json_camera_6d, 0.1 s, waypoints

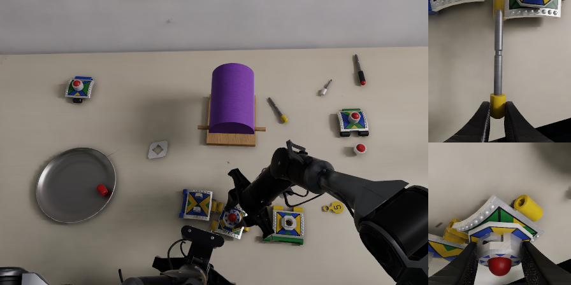R 50 170 829, -43 57 70, 45 81 -38, 39. L -34 270 764, 6 18 98, 95 30 -11, 12. Camera 872, -3 -43 -90
{"right": {"position": [0.050, 0.170, 0.829], "rotation": [0.780, -0.153, 0.607, 0.453, 0.807, -0.379], "gripper": 0.039}, "left": {"position": [-0.034, 0.270, 0.764], "rotation": [0.311, -0.938, 0.152, 0.948, 0.296, -0.115], "gripper": 0.012}}

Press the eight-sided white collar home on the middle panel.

{"right": {"position": [0.060, 0.163, 0.820], "rotation": [0.780, -0.159, 0.605, 0.459, 0.803, -0.381], "gripper": 0.000}, "left": {"position": [-0.034, 0.270, 0.763], "rotation": [0.317, -0.935, 0.158, 0.947, 0.303, -0.109], "gripper": 0.000}}
